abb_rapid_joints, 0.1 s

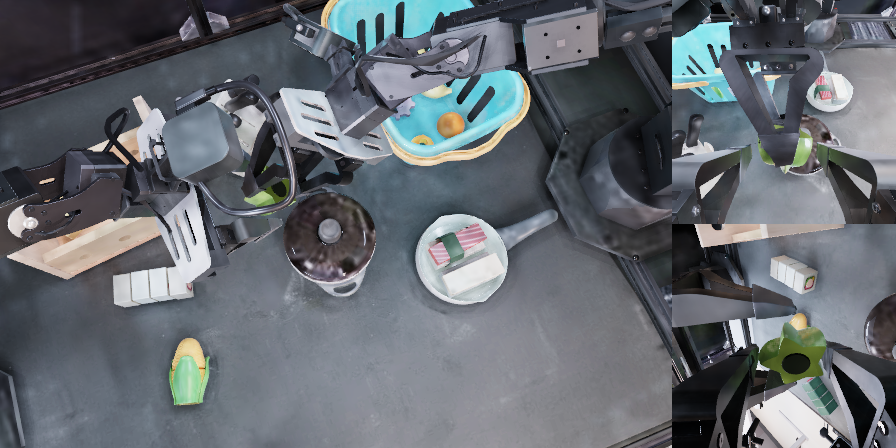R joints -21 -6 27 39 25 42, 95 -8 198, -2 76 -65, -2 -65 -76, 45. L joints 16 -4 25 -28 24 36, 94 4 195, 1 -75 -66, -100 -2 0, 61. Camera -97 -1 704, 25 -10 -96, -35 -94 1
T_ROB_R: MoveAbsJ [-20.6,-6.1,27.2,38.6,25.4,42.3], vmax, fine, tool0;
T_ROB_R: g_MoveTo 44.9;
T_ROB_L: MoveAbsJ [16.3,-4.0,24.8,-27.7,23.6,35.8], vmax, fine, tool0;
T_ROB_L: g_MoveTo 60.9;

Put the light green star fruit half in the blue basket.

T_ROB_R: MoveAbsJ [-20.4,-6.2,27.0,38.6,25.5,42.3], vmax, fine, tool0;
T_ROB_R: g_MoveTo 0.0;
T_ROB_L: MoveAbsJ [16.3,-4.0,24.8,-27.9,23.5,35.9], vmax, fine, tool0;
T_ROB_L: g_MoveTo 63.4;
